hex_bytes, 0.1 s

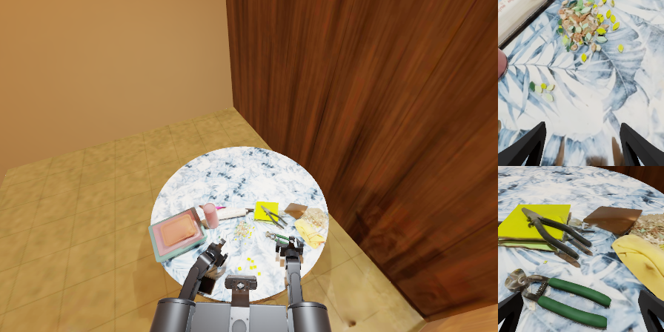R 206 1135 524, 3 37 93, 100 1 -3, 99. L -159 1141 469, 35 71 61, 78 14 -60, 65. Camera 1229, -1 72 70, 100 1 0

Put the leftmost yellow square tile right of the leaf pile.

80080080080080080001E7FB88A81677F7868AC734
